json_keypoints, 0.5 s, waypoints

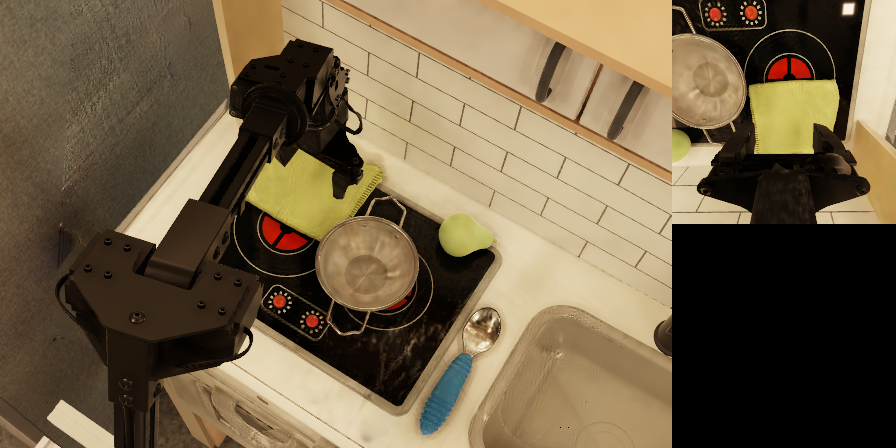R 365 100 68, 2 -1 -100, 0 100 -1, 56. Camera 24 -158 838, 36 25 -90, 57 -82 0
{"arm": {"points": [362.6, 101.5, 187.8, 365.0, 62.0, 68.3, 364.8, 138.0, 67.3]}}

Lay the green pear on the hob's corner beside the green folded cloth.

{"arm": {"points": [367.3, 65.4, 192.6, 363.3, 25.8, 73.2, 381.6, 99.6, 72.3]}}
